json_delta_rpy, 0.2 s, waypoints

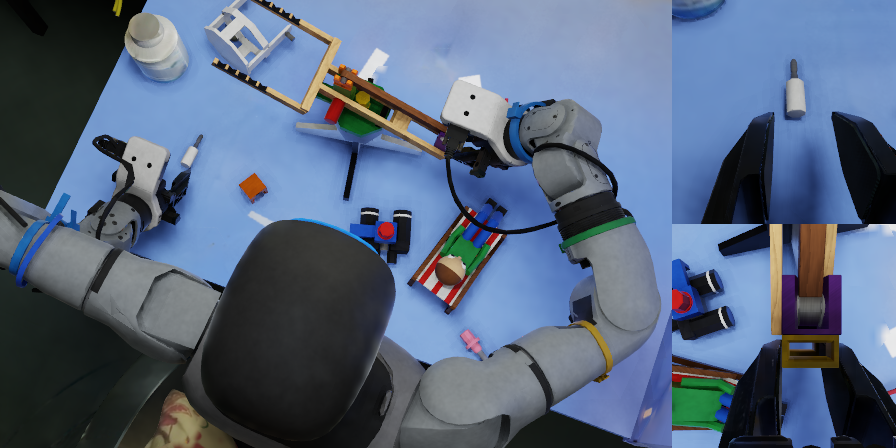R 312 -67 129, -1 52 -85, 100 -1 -2, 20. L 176 269 52, 75 -3 -66, -3 -100 0, 32. Camera -14 -32 1008, 20 8 -98, 36 -93 0

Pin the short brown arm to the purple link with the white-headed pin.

{"right": {"position": {"x": 0.2, "y": 0.3, "z": 0.6}, "rotation": {"roll": 0.1, "pitch": 0.0, "yaw": 0.0}, "grip": 0.00}, "left": {"position": {"x": 22.3, "y": -2.1, "z": -30.0}, "rotation": {"roll": 0.5, "pitch": -0.2, "yaw": 0.2}, "grip": 0.38}}
